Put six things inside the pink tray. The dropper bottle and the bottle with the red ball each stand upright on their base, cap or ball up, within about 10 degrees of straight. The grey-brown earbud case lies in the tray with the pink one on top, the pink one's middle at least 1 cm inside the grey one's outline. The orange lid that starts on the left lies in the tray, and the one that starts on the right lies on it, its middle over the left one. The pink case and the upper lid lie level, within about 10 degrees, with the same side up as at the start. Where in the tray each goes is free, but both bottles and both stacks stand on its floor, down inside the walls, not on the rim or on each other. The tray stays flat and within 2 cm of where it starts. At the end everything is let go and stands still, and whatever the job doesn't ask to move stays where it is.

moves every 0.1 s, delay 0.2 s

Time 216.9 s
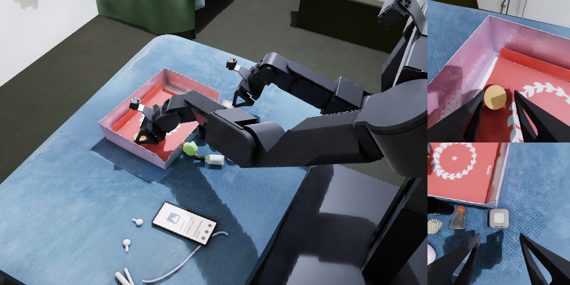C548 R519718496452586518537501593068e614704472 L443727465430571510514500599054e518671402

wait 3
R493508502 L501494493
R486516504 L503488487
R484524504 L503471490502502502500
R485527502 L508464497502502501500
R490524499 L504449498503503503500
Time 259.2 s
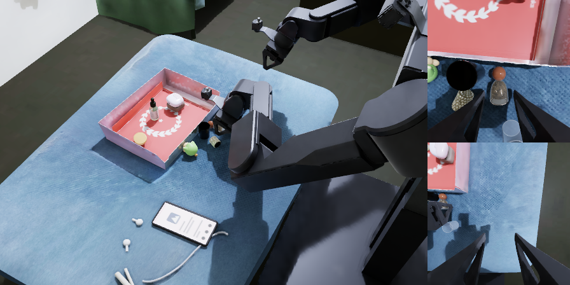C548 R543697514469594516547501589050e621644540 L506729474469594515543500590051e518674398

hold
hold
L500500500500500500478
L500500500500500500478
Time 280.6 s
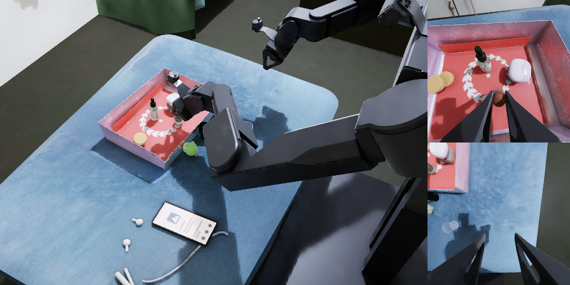C548 R543697514469594516547501589050e621644540 L470719483446573542561499579021e508665392

hold
L500501500
L500503500
L500503500500500500534
L500502499500500500534
L500500500500500500523
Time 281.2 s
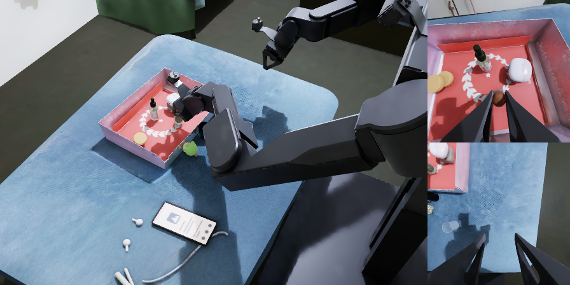C548 R543697514469594516547501589050e621644540 L471720483447573542561500579030e508665392

L499500500500500500505
L501487493
L502474487
L503470488504498503500
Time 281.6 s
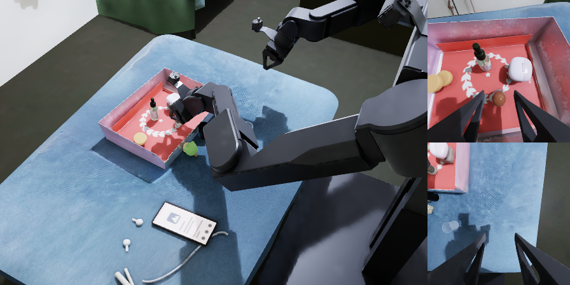C548 R543697514469594516547501589050e621644540 L471719482447574540560500580053e508665391

L500475488505494505500
L495484488507486504500
L486488486510479505500
L475503476507474504513
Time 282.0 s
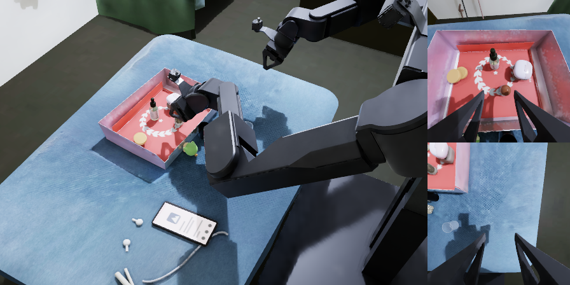C548 R543697514469594516547501589050e621644540 L470710476438569537550498586053e507666388

L468513472504472503513
L463518470500473502508
L464521470497476500500
L474518480497485499500
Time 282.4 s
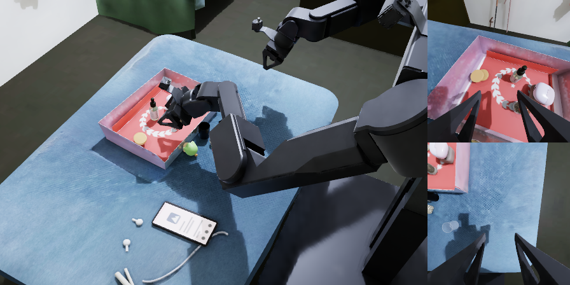C548 R543697514469594516547501589050e621644540 L458712466423561516515494599065e512671391

L482515487498491499500
L489506492499496500500
L496502497
L498497501
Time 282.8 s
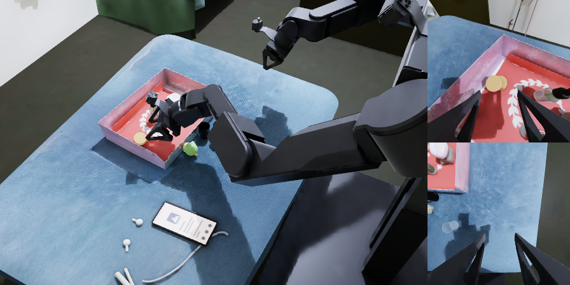C548 R543697514469594516547501589050e621644540 L451718460421561502501498600065e515672396

L498496501
L498496501
L498496502
L497496501
L497497500
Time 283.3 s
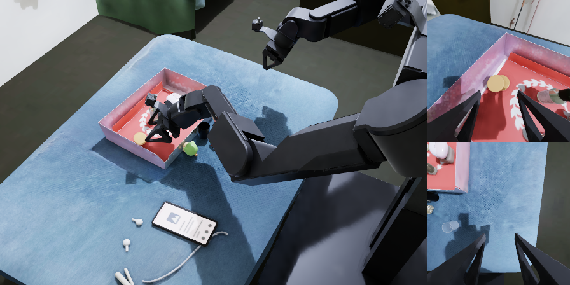C548 R543697514469594516547501589050e621644540 L451718460421561502501498600065e515672396

hold
hold
hold
L495503501
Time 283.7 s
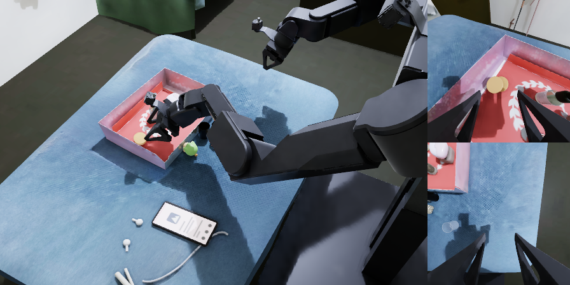C548 R543697514469594516547501589050e621644540 L451717460421561502501497600065e515671397

L489506501
L484511497499497499500
L484515497498497499500
L488516497498497499500
L490517495498497498500
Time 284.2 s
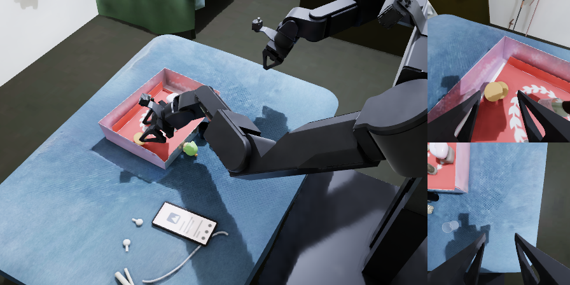C548 R543697514469594516547501589050e621644540 L445720461420561503501497600065e515670399

L492515495
L494511496
L497508498
L499507499
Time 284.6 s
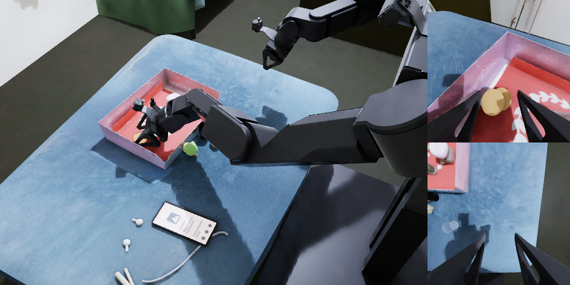C548 R543697514469594516547501589050e621644540 L441725460421561501500498600065e515667404

L502505499
L504504498
L504504500
L502502501
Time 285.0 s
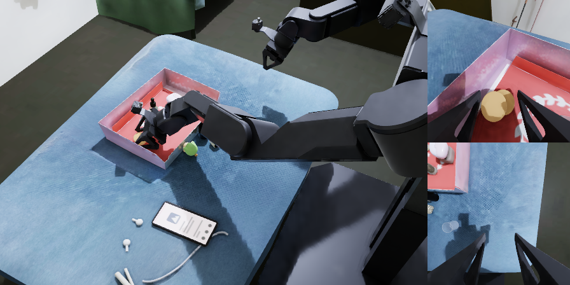C548 R543697514469594516547501589050e621644540 L441726460421562500499499600065e515666405

L503503499
L503503499
L503503500
L503504499
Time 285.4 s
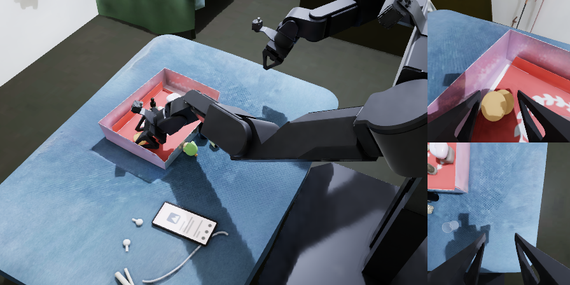C548 R543697514469594516547501589050e621644540 L441726460421561500499498600065e515666405

L502503499
hold
hold
hold
